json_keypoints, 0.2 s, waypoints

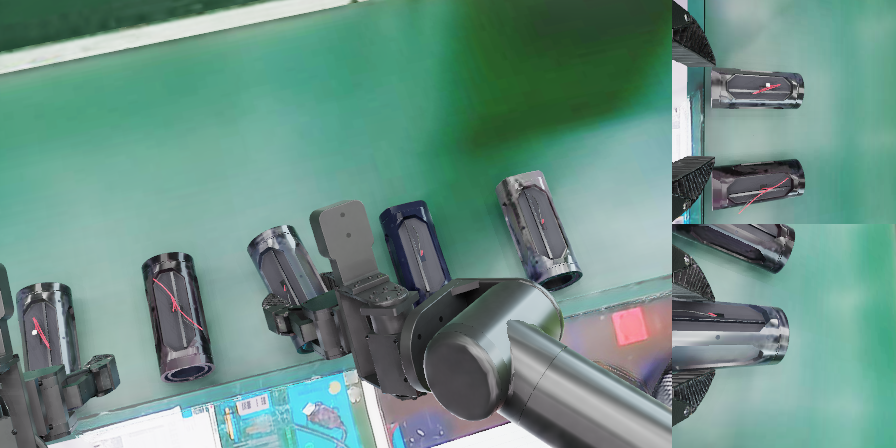R 488 -38 56, 57 25 -78, 18 -97 -18, 61. L 432 225 162, 44 -1 -90, -4 -100 0, 80. Camera 156 15 976, 40 -12 -91, -28 -96 0
{"right": {"points": [419.5, -68.6, 150.3, 480.4, 0.8, 63.6, 494.8, -77.3, 48.9]}, "left": {"points": [378.8, 226.0, 269.8, 430.2, 174.5, 162.0, 433.8, 274.5, 162.4]}}

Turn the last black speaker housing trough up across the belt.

{"right": {"points": [416.8, -80.1, 143.0, 482.8, -13.4, 61.9, 488.2, -72.1, 41.9]}, "left": {"points": [378.8, 226.0, 269.8, 430.1, 174.3, 162.0, 433.8, 274.8, 162.4]}}
